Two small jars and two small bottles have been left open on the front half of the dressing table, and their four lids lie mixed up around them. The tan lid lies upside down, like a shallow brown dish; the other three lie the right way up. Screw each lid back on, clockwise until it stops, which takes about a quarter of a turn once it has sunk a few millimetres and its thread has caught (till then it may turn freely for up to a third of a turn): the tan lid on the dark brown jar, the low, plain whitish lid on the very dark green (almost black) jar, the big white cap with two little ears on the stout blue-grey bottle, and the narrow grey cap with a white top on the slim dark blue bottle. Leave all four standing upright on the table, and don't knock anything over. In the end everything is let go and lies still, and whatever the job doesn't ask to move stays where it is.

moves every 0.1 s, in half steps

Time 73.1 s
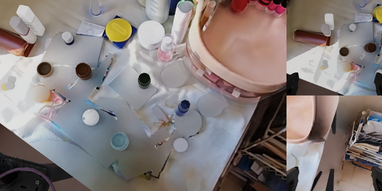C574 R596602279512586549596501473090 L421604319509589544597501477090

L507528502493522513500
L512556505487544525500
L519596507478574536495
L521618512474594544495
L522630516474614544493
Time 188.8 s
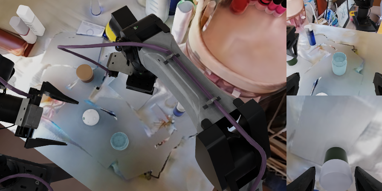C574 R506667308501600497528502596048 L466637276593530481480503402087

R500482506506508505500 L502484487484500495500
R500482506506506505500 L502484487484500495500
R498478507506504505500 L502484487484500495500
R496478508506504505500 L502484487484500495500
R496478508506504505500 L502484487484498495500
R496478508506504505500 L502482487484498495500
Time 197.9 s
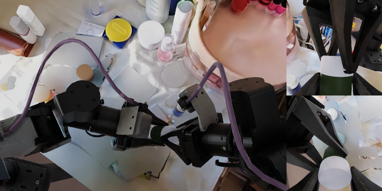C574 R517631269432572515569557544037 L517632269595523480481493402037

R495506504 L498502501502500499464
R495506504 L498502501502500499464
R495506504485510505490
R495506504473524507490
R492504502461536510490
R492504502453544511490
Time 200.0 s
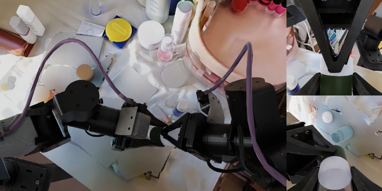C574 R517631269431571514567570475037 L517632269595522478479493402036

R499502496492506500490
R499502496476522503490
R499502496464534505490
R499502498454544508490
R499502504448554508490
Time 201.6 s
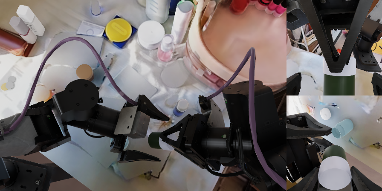C574 R517631267430571511561567458037 L516632267594521474476486404085

hold
hold
hold
L499502496
R517486507498504494490 L474498504
R533474513495506491490 L449492512
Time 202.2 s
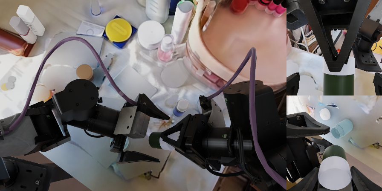C574 R517631267431571511561566457037 L516632267594521474476487404087

R519500553478520471490 L419490517489500512500
R496538587465532455490 L402490514481498521500
R474580605457542442490 L403504505467498536500
R472598605455552437490 L410528495455496550500
R477590601463558436490 L418542492444492562500
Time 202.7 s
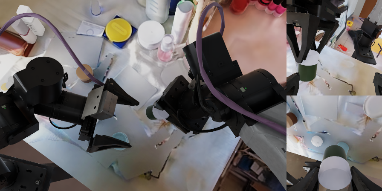C574 R514638284452587506566541437037 L501627274594527479485479403087

R481580605471560436490 L420538492439486565500
R486580595476560436490 L410538493433474574500
R492582582476560436490 L400540490427464580500
R502590558480552443490 L392542490425450587500
R510594539481546447490 L386544490424440591500
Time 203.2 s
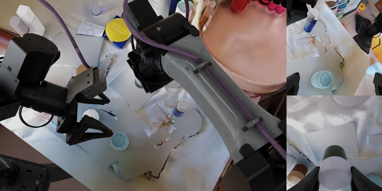C574 R505656309486599505549511414037 L486632279579558483522446419087

R521588508485532461490 L397542486435442581500
R525580492489520472490 L410538487446448569500
R526550481492512482490 L436528483461464548500
R519532486493506485490 L457516484472478530500
R512518492494504489490 L474506485483488518500
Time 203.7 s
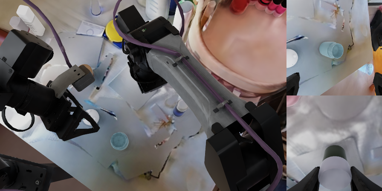C574 R507666310497600502541503409037 L475637279562577484556442441087

R512516490494504489490 L481500487487492511500
R512516490494504489490 L486496490490494507500
R512516490494502489490 L489496491491494505500
R512516490494502489490 L489494491491494505500
R512516490494502489490 L489494491491494505500
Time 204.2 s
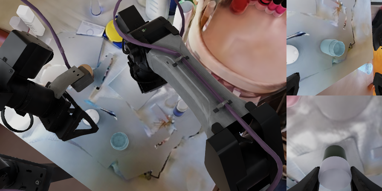C574 R507666310497600502541503409037 L474638279561578483558442443087

R512516490494502489490 L489494491493496504500
R512516490494502489490 L489494491493496504500
R512516490494502489490 L489494491493496504500
R510514491495502491490 L489494491493496504500
R507508489496500493490 L489494491493496504500
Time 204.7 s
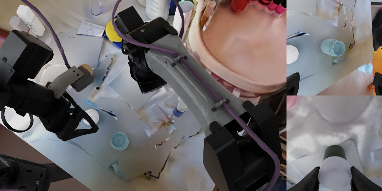C574 R507667310499600502540502408037 L474638279561578483558442443087

R507508489496500495490 L491494490493496504500
R507508489494500495490 L489494491493496504500
R507508489494500495490 L491494490493496504500
R507508489494500495490 L491494490493496504500
R507508489494500495490 L491494490493496504500
R507508489494500495490 L491494490493496504500
R507508489494500495490 L491494490493496504500
R505508490494500495490 L491494492493496504500
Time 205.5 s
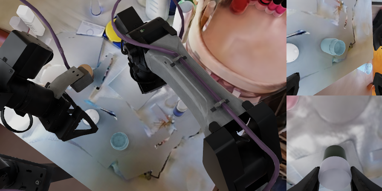C574 R508667310500600501540501408037 L473638278560578483559442444087

R506508492 L494494494494496502500
R504508492 L494494494494498502500
R504508492 L494494494
R504508492 L494494494
R504508492497500499531 L494494494
R503508495497500499531 L494494495
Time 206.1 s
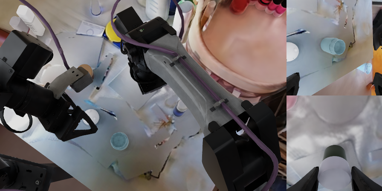C574 R508667310500600501540501408039 L473638278560578483560442444087

R503508495497500499528 L494494495
R503504495 L496494495
L496496495
L498496494
L498496494
R499472498 L494508500488476521500
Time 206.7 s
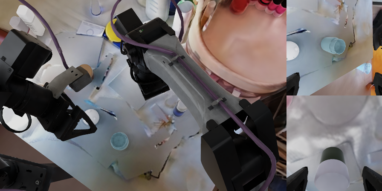C574 R508668309502600499540499408067 L473637278559579483561442446087

R499446498 L489520506478454543500
R498408480507480510500 L485536511470426564495
R494378466513462521500 L478548515468404577495
R492376435523432533500 L468558518474386584493
R485376421535410544500 L461558523483376587500
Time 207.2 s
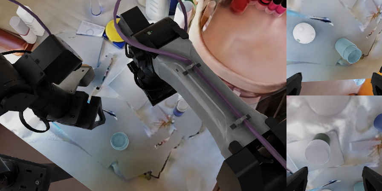C574 R510656301496600501555502417067 L473644280532594489593467487081

R483392419547392550507 L459574523496378579495
R476402436561380554507 L459586523504384572500
R476408457574374554507 L461586516508416552500
R480406469584374553500 L468580512510446531500
R488400481597376549506 L473552507507470517500
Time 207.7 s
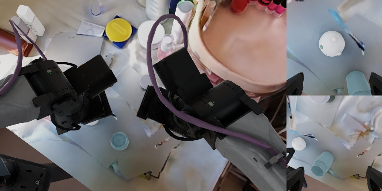C574 R513643282466593514589537473077 L470659283504600497593497537078

R496394489607380546500 L480530502506484511500
R505392496618386540505 L485516500503490510500
R511388501625390536500 L482514495501494510500
R518390509629398531505 L477514493499496511500
R523390512632404526500 L476514491497498511500
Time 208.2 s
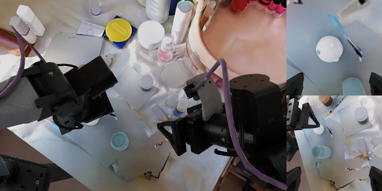C574 R522631279435569532574546549085 L471660285505600500591495542078

R514400510618420522500 L476514489498498513500
R506410505604434517500 L476514489498498513500
R491426499578450513500 L476514489498498513500
R486440496556466512500 L476514489498498513500
R485450498541476510500 L476514489498498513500
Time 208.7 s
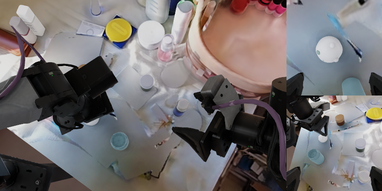C574 R525624280423552536554525580086 L471660285505600501591495542077

R487456498530484509500 L476514489497498511500
R489458499526486509500 L475514487497498511500
R491460499524488509500 L475514487497498511500
R492460500524490509500 L475514487497498511500
R492462500522490510500 L475512487497498511500
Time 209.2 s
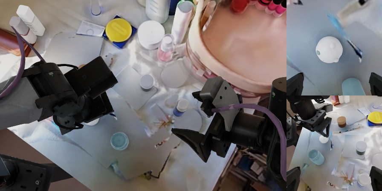C574 R524623279421550535551522583086 L471660285505600501591495542077

R492462500522492510500 L475512487497498511500
R492462500521492508500 L475512487497498511500
R494462500521492508500 L475512487497498511500
R494462500521492508500 L475512487497498511500
R494462502521492508500 L478510490497500511500
R494462500521492508500 L485504492499500509500
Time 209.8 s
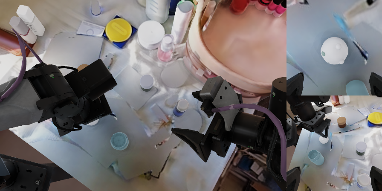C574 R524623280421550536551522583086 L469661284502600500590498543077

R494462500521492508500 L488502495498500507500
R494462500521492508500 L490502495
R494462500521492508500 L492502496
R494464500521492508500 L492502496
R494468500519492509500 L493502498
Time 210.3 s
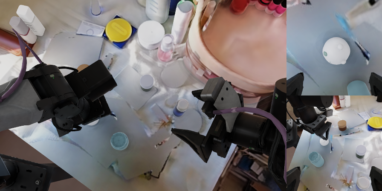C574 R524621279420547536549518585086 L468661284501600500590499543077

R496478501513494507500 L493502498
R498488501508496504500 L493502498
R498492501505498503500 L493502498
R498492501505498503500 L493502498
R498492501505498503500 L495502497
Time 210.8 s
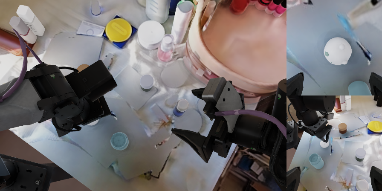C574 R524620279419546537548517586086 L468661283500600500590500543077

R498492501505498503500
R498492501505498503500
R498492501505498503500
R498492501
R498494501
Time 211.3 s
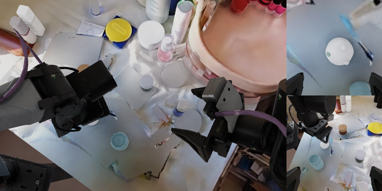C574 R523619280418545537548517586086 L468662283499600499590501543077

hold
hold
hold
hold
L499520511
L496540520500498500500
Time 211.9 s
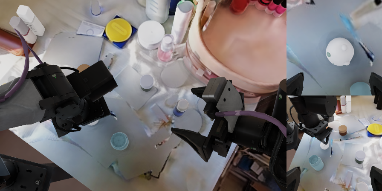C574 R523619280418544537548516587086 L467663283499600499590502543077

L498558520
L497566516
L504554511505502494500
L508542512506502492500
L510528512506502492500
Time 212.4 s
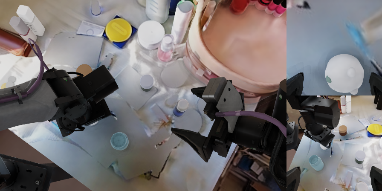C574 R523619280418544537547516587086 L466673284497600498590503544077

L508520512505502494500
L505514509503502495460
L502510506501502497460
L499508504501502497460
L496506501500502500460
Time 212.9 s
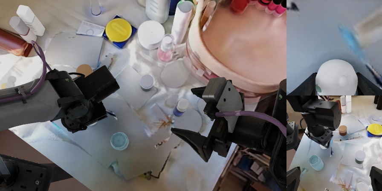C574 R523619280418544537547516587086 L468674285499600499590501544043

L496506501499502498460
L496506501499502498460
L498478501
L501448497500500500490
L529408480499494498490
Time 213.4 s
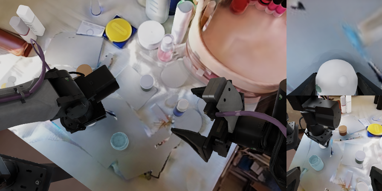C574 R523619280418544537547516587086 L468671285498600498590503544043

L563378466503486495490
L579374446501480497490
L575384432499472503490
L559424429495466506490
L551460429495464510490
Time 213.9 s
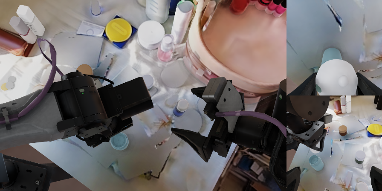C574 R523619280418544537547516587086 L486649276505600502587495549043

L524516449493470511490
L507548468496478508490
L498540488497486503490
L499526496498492501490
L507510502499494496490
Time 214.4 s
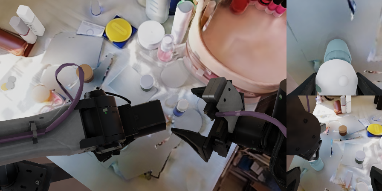C574 R523619280418544537548516587086 L488654269498600499581502559043

L506506500
L504506499
L501506497
L500506500
L499506498
